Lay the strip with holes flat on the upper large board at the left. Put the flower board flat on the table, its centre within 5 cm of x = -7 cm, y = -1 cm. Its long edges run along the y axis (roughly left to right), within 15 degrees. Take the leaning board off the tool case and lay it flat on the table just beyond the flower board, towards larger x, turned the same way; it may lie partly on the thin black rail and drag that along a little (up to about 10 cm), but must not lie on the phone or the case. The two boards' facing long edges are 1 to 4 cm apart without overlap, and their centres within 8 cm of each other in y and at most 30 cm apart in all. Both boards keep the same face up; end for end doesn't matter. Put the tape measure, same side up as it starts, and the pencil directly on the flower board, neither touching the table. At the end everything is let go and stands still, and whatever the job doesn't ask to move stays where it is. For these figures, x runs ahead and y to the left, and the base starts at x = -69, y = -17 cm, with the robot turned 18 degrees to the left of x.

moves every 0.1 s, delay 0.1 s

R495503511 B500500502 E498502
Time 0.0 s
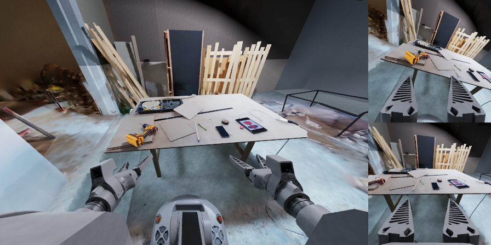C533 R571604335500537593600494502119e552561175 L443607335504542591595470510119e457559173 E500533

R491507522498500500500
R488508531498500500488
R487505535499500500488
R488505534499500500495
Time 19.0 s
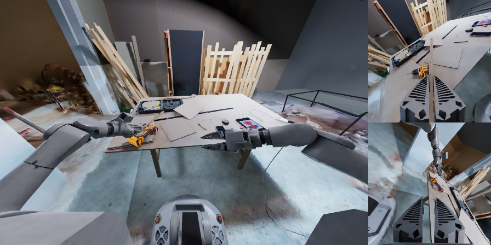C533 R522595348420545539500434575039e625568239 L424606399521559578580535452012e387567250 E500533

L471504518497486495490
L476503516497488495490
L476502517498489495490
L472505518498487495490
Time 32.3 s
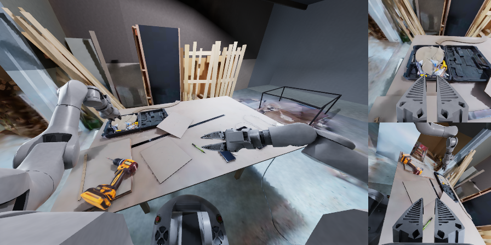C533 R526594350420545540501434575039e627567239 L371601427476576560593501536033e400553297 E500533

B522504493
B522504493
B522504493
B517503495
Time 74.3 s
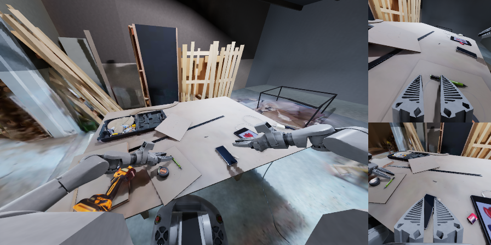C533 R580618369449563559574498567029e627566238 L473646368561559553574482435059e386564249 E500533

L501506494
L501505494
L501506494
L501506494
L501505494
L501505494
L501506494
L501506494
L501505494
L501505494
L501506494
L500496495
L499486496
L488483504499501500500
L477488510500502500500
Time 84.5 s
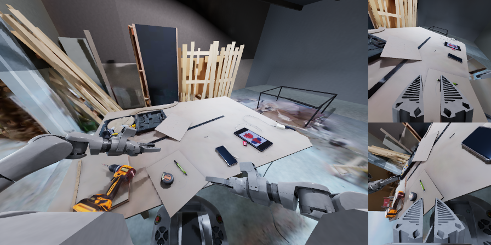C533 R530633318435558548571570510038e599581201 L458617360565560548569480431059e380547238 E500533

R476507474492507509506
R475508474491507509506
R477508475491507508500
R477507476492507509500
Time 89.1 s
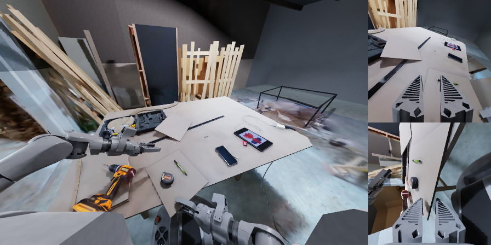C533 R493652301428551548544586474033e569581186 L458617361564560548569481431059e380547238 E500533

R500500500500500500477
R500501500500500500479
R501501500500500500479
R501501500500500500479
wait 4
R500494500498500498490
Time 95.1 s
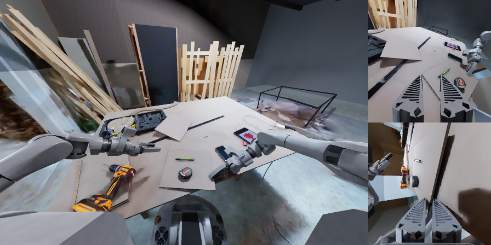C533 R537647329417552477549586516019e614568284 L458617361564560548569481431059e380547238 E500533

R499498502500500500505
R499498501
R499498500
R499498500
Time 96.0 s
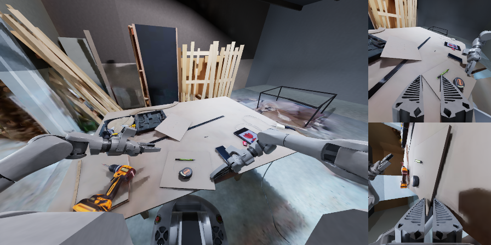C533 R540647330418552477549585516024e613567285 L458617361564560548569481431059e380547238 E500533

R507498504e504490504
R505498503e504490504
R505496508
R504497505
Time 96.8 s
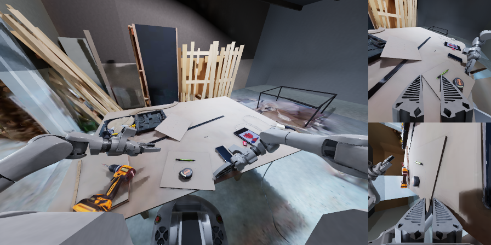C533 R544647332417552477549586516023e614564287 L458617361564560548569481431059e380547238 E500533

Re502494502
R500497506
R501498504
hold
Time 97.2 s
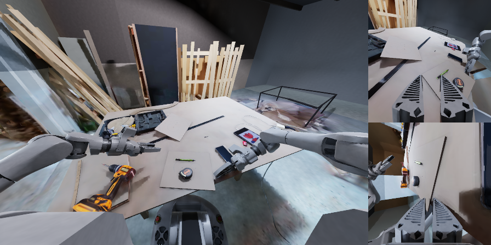C533 R545647332418552477549585517023e614563288 L458617361564560548569481431059e380547238 E500533

hold
hold
R503488501 L499502506499497498500
R507476502 L499504511499493495500
R510466502 L498504515499490492500
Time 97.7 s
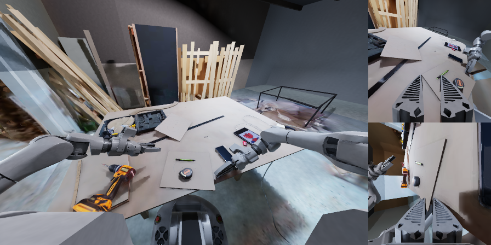C533 R546644333418552477549585517023e615562287 L459618362564559549571479433059e380548238 E500533

R513463502 L498504516499489491500
R513465503 L497503516499490491500
R516467502 L498503516499490491494
R518467500e513475496 L497503518499489491494
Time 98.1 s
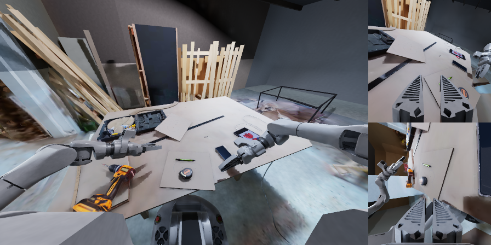C533 R550631333417551477548586516023e620555286 L458620367563553557576469443057e382556236 E500533

R517470499e512475496 L498503517499489491500
R513467506 L498504519499488489500
R511471504 L497505522499486488500
R508485501 L496506524499484487495
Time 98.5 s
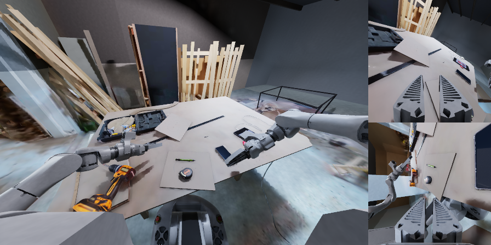C533 R556620332417551477549586516023e624547285 L457622374560546566579458456053e386565235 E500533

R501488507 L497505524499484486495
R499495504 L497506523498485486495
R499498501 L496506524498485487500
R499498501 L496506524498484487500
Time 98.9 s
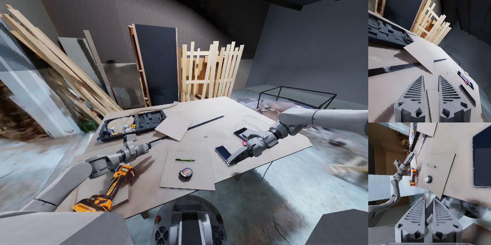C533 R558617333418552477549585516023e625543285 L455625383553537576578443474047e394576233 E500533

L497506523499484486500e531531498
Re501490502 L497506523499484486494
Re501489502 L497507523498484487494
R501496507 L497506523498485487495
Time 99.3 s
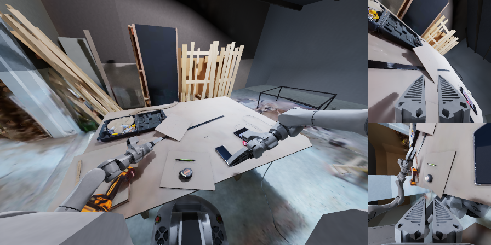C533 R557617332417551477549586515023e625542285 L454629391541531586570429492041e405588233 E500533

R501501500 L497506523499485486500
R502505496 L496507523498484486500
R502504497 L497508523498484486500
L497507523498484486495
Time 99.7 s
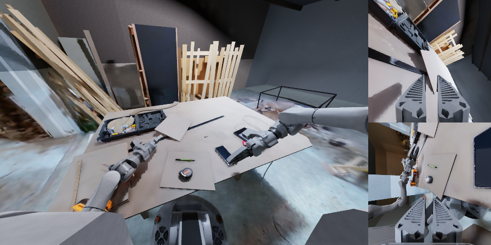C533 R558617333417552477549586516023e625540286 L452632400527527592556418507038e418596235 E500533

Re501490502 L497508523498484487495
Re501489502 L497507523498485487495
R499496506 L497507523499485487500
L497509522499486488500
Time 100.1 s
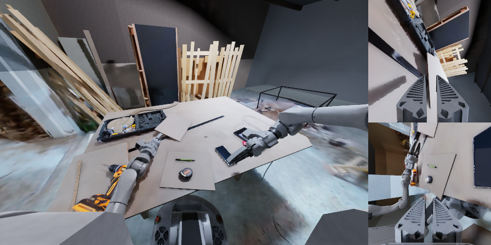C533 R557616334417552477549586517023e625538287 L451635408512526596538409520032e432601240 E500533

R501502497 L499512519498489491500
R501502497 L499510516499492493500
L499506510499495496500
L499506507
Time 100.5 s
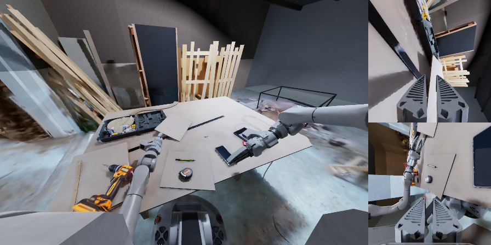C533 R558617333417552477549586516023e625538287 L450639415502527596523406525031e441603247 E500533

L499508506
Re501492501 L500508505
Re500492502 L499505504
R500497505 L499505504
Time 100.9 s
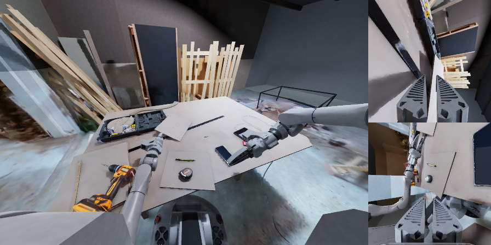C533 R557617333417551477549586516023e625537287 L450642417501527596522406526031e442603249 E500533

L499505504
R501503497 L498505503
R501502497 L498504503
L498503503
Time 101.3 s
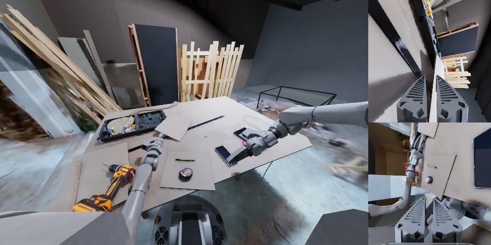C533 R557617333417552477549586516023e625536287 L451644418501527596522406526031e442603251 E500533

L498502502
L497501501
L498500500
L498500500
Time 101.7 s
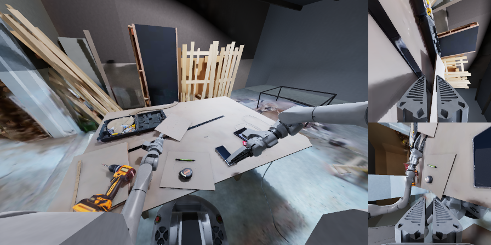C533 R557617333417552477549586516023e625536287 L450644419501527596522406526031e442603252 E500533

L498500500
L497500500
L498500500
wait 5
L500500505
L500499509
L500498512
L501498513
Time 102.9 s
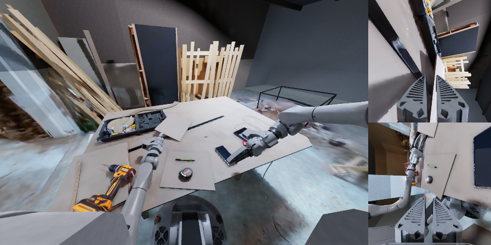C533 R557617333417552477549586516023e625536287 L450644421501527596522406526031e442602254 E500533

L501498513
L501497513
L501498508
L501498507
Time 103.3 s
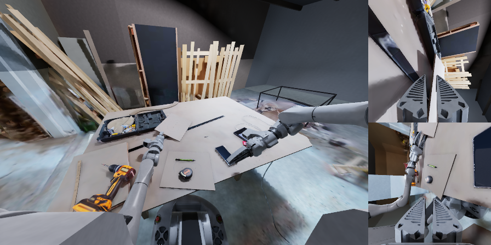C533 R557617333417552477549586516023e625536287 L450644425501527596523406526031e442602259 E500533

L501499507
L501498508
L500499505
L500499504
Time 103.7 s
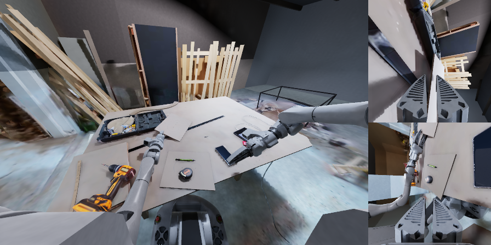C533 R557617333417552477549586516023e625536287 L450643428501527596523406526031e442601261 E500533

L500500505
L501499506
L500499506
L501499505
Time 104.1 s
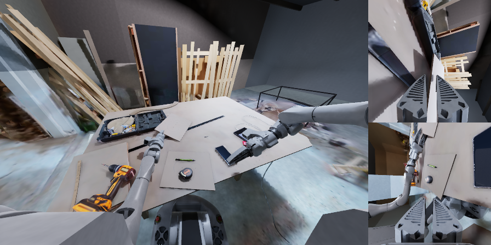C533 R557617333417552477549586516023e625536287 L450643429501527596523406526031e442601263 E500533

L500499503500500500469
L500500501500500500468
L501501500500500500485
L500502499500500500485
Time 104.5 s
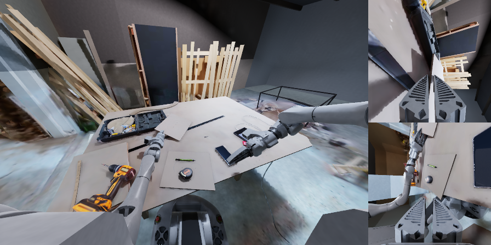C533 R557617333417552477549586516023e625536287 L451643430501527596523406526015e442600264 E500533

L500502499500500500486
L500502499
L500503499
L500502499
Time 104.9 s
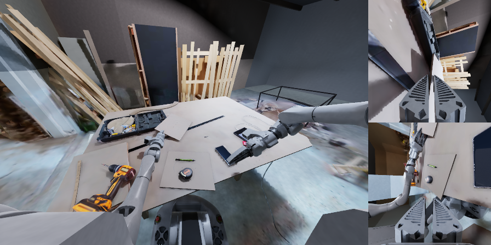C533 R557617333417552477549586516023e625536287 L451642431501526597523406525014e442600264 E500533

L500502499
L500502499
L500502499
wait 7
L502494499503501501490
L503486499506501501490
L505478500509502502490
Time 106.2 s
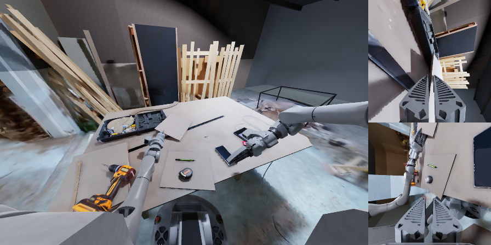C533 R557617333417552477549586516023e625536287 L451641430501524597523405523013e442601263 E500533

L505474500511502503488
L505474501511503502490
L505475501510503500493
L502473503506502496493
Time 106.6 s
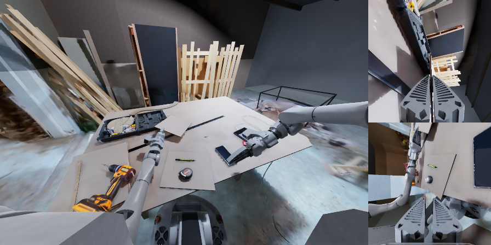C533 R557617333417552477549586516023e625536287 L452633430503511599526404510007e442601262 E500533

L500471503502502491494
L497468504500501490494
L498468504500501490494
L498471503500501491494
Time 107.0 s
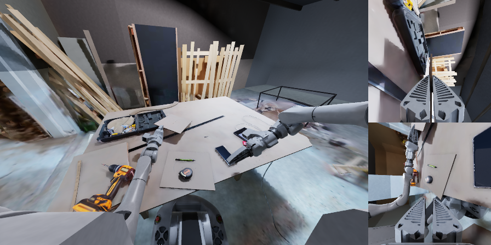C533 R557617333417552477549586516023e625536287 L451626431506511599516402510006e441601260 E500533

L499473503500501492494
L501479503501501495494
L503485503502501498494
L502488502
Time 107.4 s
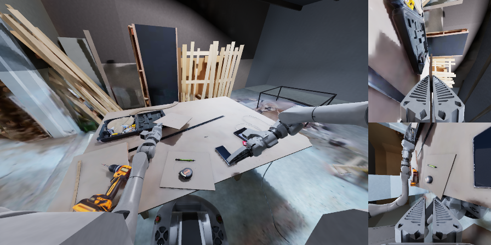C533 R557617333417552477549586516023e625536287 L450622431507513599508401513006e441601260 E500533

L501488502
L501488502503500499494
L501489502
L501491502
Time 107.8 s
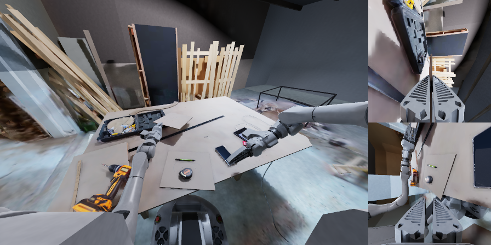C533 R557617333417552477549586516023e625536287 L451620431508513599508401512006e441601260 E500533

L500494502
L500495501
L500497501
hold
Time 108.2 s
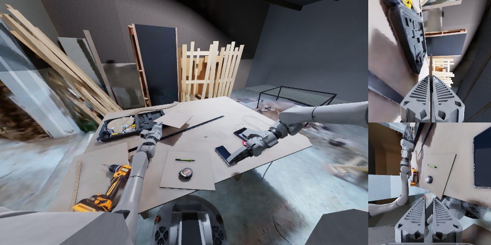C533 R557617333417552477549586516023e625536287 L451619431508511599507401511006e441601260 E500533

hold
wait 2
B504500495
B508501489
B511501484
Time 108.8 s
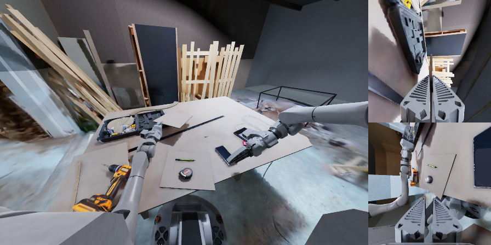C533 R557617333417552477549586516023e625536287 L451619432508511599507401510006e441601261 E500533

B515501481
B516501480
B517501480
B517501480
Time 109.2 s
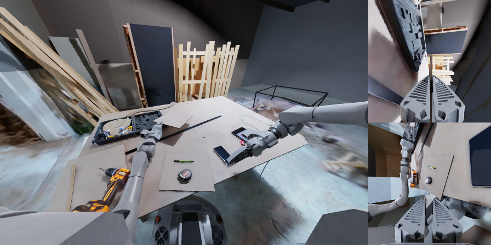C533 R558618334417552478549586516023e625537287 L452620432508511599507401510006e441602261 E500533

B518501481
B518501480
B518501480
B518501480
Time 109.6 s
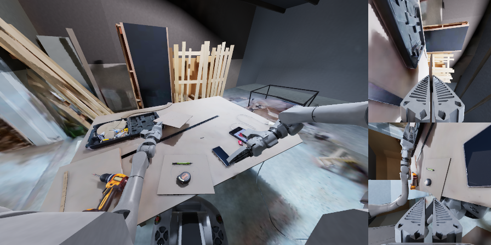C533 R557619335417552477549586516023e624538289 L450621433508511599507401511006e441604262 E500533

B517501480
B517501480
B517501480
B518500481
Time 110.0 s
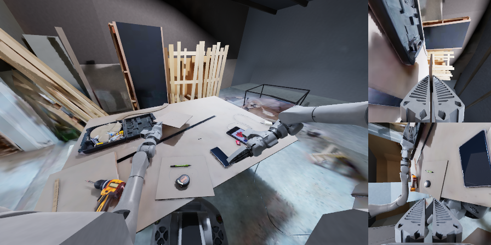C533 R556618337417552478549586516023e623537290 L451620436509511599507401510006e439602265 E500533

B518500480
B518501480
B518501480
B518501480
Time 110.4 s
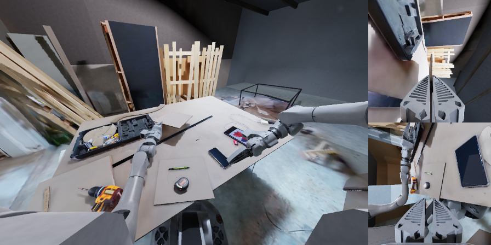C533 R559618336417552478549586516023e626537289 L453620435508511599507401510006e442602264 E500533

B518501480
B517501480
B517501480
B517501481
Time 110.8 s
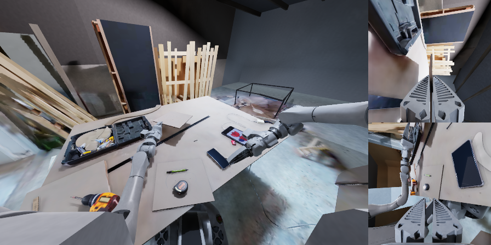C533 R557615335417552478549586516023e624534289 L450617434508511599507401510006e440599262 E500533

B517501480
B518501480
B518501480
B518501480
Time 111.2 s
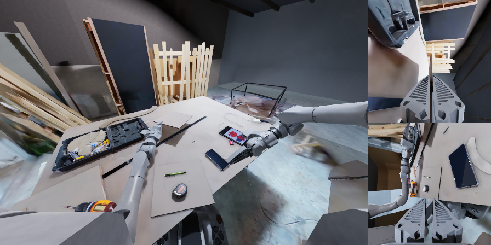C533 R560617334417552477549586516023e627537288 L453619432508511599507401511006e443602261 E500533

B518501480
B518501481
B518501480
B518501480
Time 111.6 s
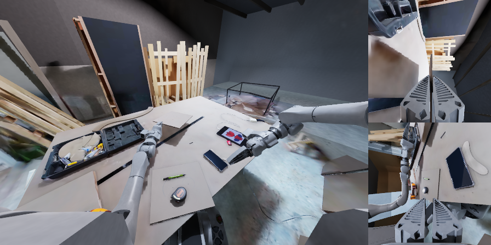C533 R554618338417552478549586516023e621537291 L449620438509511599507401510006e437602266 E500533

B518501480
B517501480
B517501480
B517501480
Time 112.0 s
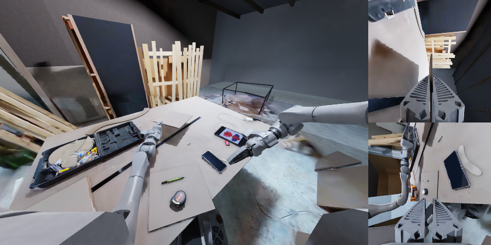C533 R554615335417552479549586515023e620535288 L450617436510511599507401510006e436600265 E500533

B514501486
B510501492
B507501496
hold
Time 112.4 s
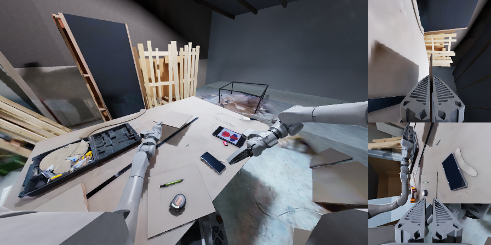C533 R559617334417552477549586517023e626537288 L452619432507511599507401511006e442602260 E500533

hold
hold
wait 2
L494501490499505500494
L488503480498509501494
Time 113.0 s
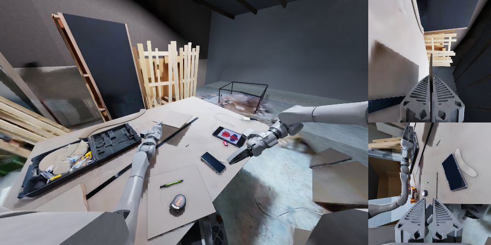C533 R559617334417552477549586517023e626537288 L452619431509511599507401510006e441602259 E500533

L481506471496512503494
L481507467496514503494
L485505474497512503494
L486505473497512503494
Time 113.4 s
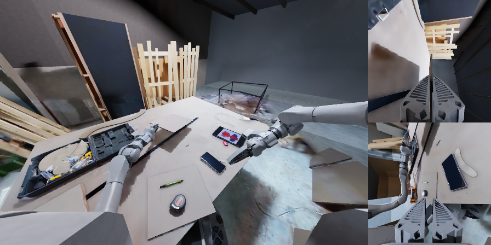C533 R559617334417552477549586517023e626537288 L445619422524514596509401512006e429600253 E500533

L485502469497514503494
L485504475497511503494
L487503475497512504494
L486499470497514504494
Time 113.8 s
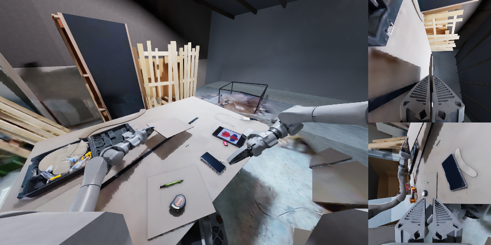C533 R559617334417552477549586517023e626537288 L440619412539518590514402513006e416595249 E500533

L486499477497510503494
L488500476497511503494
L487500469497515504494
L488497480499510503494
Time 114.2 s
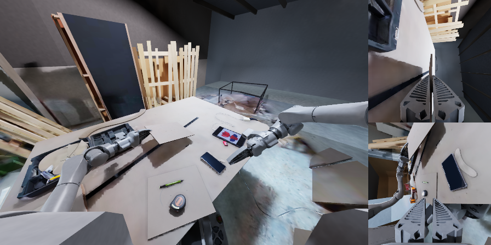C533 R559617334417552477549586517023e626537288 L436619402553522582520403514006e405587250 E500533

L488498480499510503494
L490499474499513503494
L490502479498511503494
L492502483499509503494e479469512
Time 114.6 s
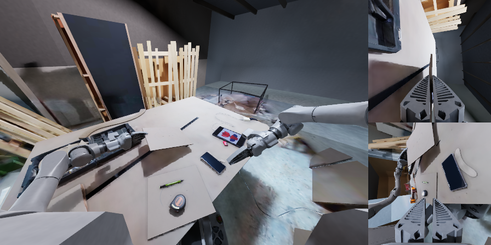C533 R559617334417552477549586517023e626537288 L433618393564525572525404512006e396577253 E500533

L494502483499509503494e480467512
L489504484498507504494
L490501488499506503494
L495501491500505501494e491478509
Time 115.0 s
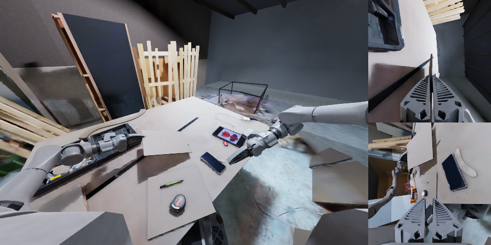C533 R559617334417552477549586517023e626537288 L431619386571528564529405510006e390567258 E500533

L496500493500504501494e491478508
L492499495500502502494
L493498496500502502494
L496502494499503501494
